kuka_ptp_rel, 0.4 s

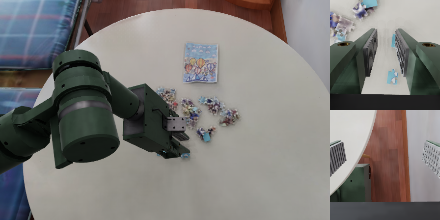R joints 123 -86 73 134 15 -146 -151, 321 -433 131, 32 1 -95, -2 -100 -2, 85. L joints -126 -110 146 -72 -27 86 19, 454 -35 37, 6 -37 -93, -99 -13 -2, 22. Camera 279 -48 604, 41 10 -91, 12 -99 -6

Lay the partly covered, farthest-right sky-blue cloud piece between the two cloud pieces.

L: PTP_REL {A1 6.15, A2 -3.75, A3 -5.75, A4 -2.10, A5 19.28, A6 0.98, A7 -20.45}
L: GRIP(23.5)
